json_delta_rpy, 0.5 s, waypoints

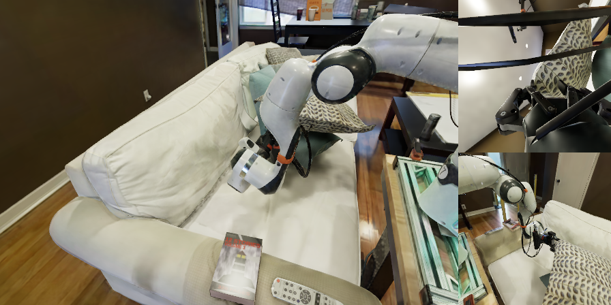R 494 -289 491, -28 -86 42, -9 -41 -91, 64. Camera 336 594 961, 34 -74 -58, -92 -39 -4

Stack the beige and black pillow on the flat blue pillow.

{"arm": {"position": {"x": 2.0, "y": -10.6, "z": -5.0}, "rotation": {"roll": 0.3, "pitch": 0.5, "yaw": 0.3}, "grip": 0.44}}
